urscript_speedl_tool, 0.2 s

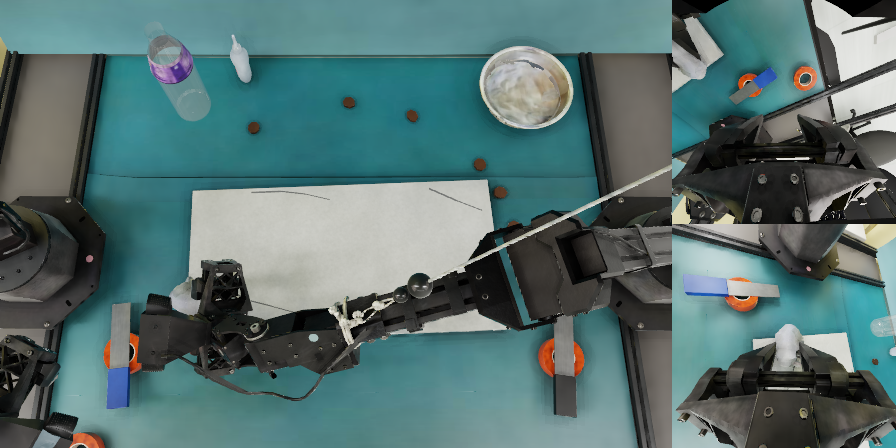R -210 743 109, -61 72 34, 9 -37 92, 35. L -369 649 -26, -1 100 0, -43 -1 -90, 61. Camera 792, -1 96 29, 100 1 0

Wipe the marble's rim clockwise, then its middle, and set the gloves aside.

speedl(in_tool([-0.007, 0.098, 0.042, 0.01, 0.02, 0.04]), a=5) # right
rq_move(255) # right
speedl(in_tool([0.000, 0.000, 0.000, 0.00, 0.00, 0.00]), a=5) # left
rq_move(0) # left
